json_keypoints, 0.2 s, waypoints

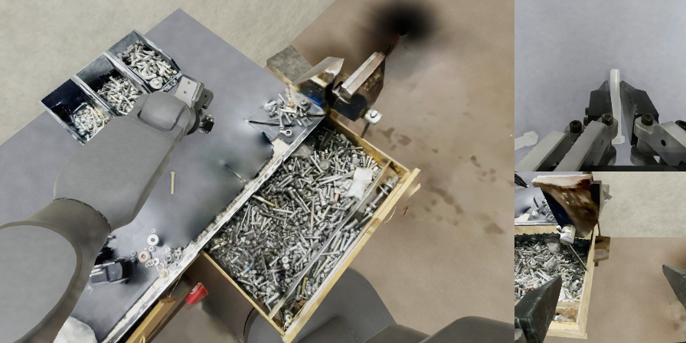R 303 -570 227, 72 40 -57, 49 -87 -1, 88. L 694 23 11, 39 -33 -86, -80 -58 -14, 11. Camera 271 92 713, 29 -16 -94, -48 -88 0
{"right": {"points": [217.0, -618.4, 295.8, 276.4, -522.6, 227.8, 329.3, -617.0, 227.0]}, "left": {"points": [646.9, 62.6, 113.6, 681.7, 13.5, 8.6, 706.6, 31.6, 13.0]}}

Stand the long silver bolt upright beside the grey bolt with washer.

{"left": {"points": [645.4, 63.6, 114.4, 684.1, 17.1, 10.2, 701.2, 29.6, 13.2]}}
